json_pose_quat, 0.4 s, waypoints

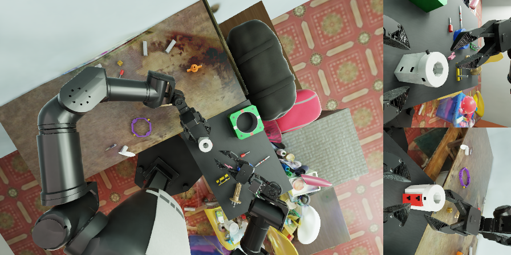R 342 -64 87, -19 84 -50, 98 22 0, 37. L 350 46 43, -27 -83 -49, -95 31 -1, 65. Camera 416 173 819, -8 -7 -99, 66 -75 0
{"right": {"position": [0.342, -0.064, 0.087], "rotation": [0.389, -0.542, -0.676, -0.312], "gripper": 0.037}, "left": {"position": [0.350, 0.046, 0.043], "rotation": [0.406, 0.504, -0.701, 0.298], "gripper": 0.065}}

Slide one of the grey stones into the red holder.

{"right": {"position": [0.307, -0.106, 0.106], "rotation": [0.390, -0.543, -0.675, -0.312], "gripper": 0.038}, "left": {"position": [0.363, 0.075, 0.054], "rotation": [0.385, 0.496, -0.722, 0.291]}}
